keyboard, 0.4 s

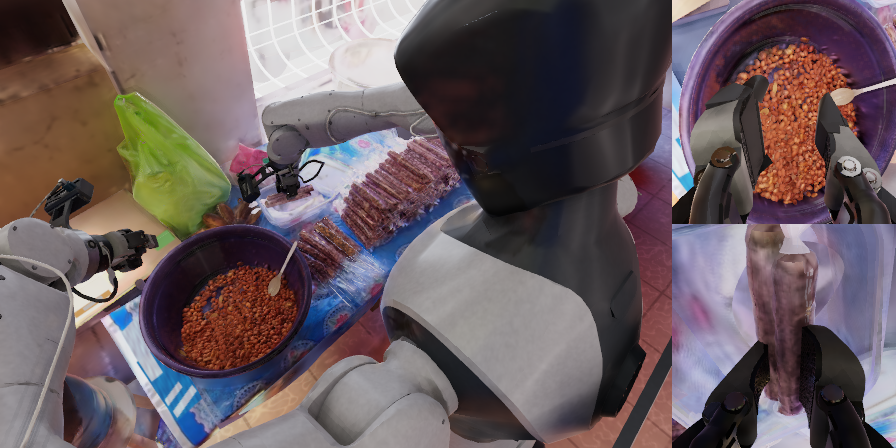R -126 767 715, -5 99 13, -36 -14 92, 18. L -335 558 398, 13 75 65, 87 -40 29, 26. Camera 814, 0 78 62, 100 0 0

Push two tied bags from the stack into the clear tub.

R> r4 w1 z14
